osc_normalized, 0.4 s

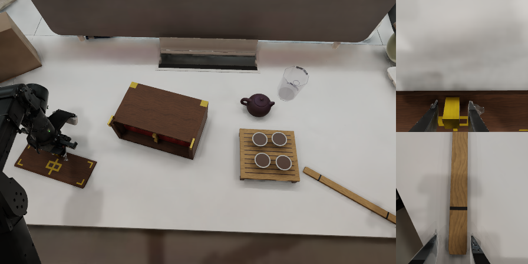R 259 -566 24, 28 50 -82, 87 -50 -1, 34. L 415 436 22, -18 4 -98, -26 -97 1, 29. Camera 154 -3 750, 44 2 -90, 5 -100 0

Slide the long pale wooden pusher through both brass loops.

[0.006, 0.016, -0.046, -0.014, 0.004, 0.000, 0.22, -0.003, -0.006, -0.006, -0.008, 0.002, -0.018, 1.00]
